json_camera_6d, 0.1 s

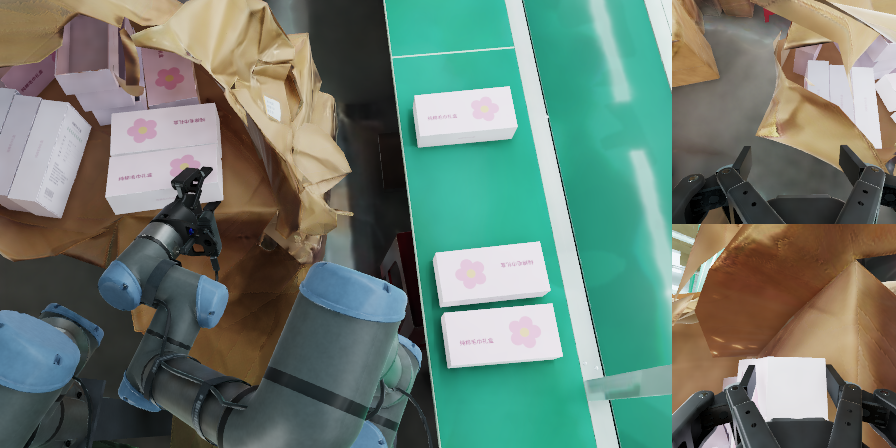R -247 -76 1159, 32 -59 75, 9 80 59, 70. L -791 -110 932, 7 -18 98, 100 6 -6, 87. Camera 1228, -6 -32 -95
{"right": {"position": [-0.247, -0.076, 1.159], "rotation": [0.944, 0.117, -0.309, 0.094, 0.802, 0.590], "gripper": 0.070}, "left": {"position": [-0.791, -0.110, 0.932], "rotation": [0.047, -0.982, -0.185, 0.997, 0.059, -0.056], "gripper": 0.087}}

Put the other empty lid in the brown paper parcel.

{"right": {"position": [-0.247, -0.077, 1.158], "rotation": [0.944, 0.119, -0.307, 0.093, 0.798, 0.595], "gripper": 0.087}, "left": {"position": [-0.791, -0.110, 0.932], "rotation": [0.047, -0.982, -0.185, 0.997, 0.059, -0.056], "gripper": 0.087}}
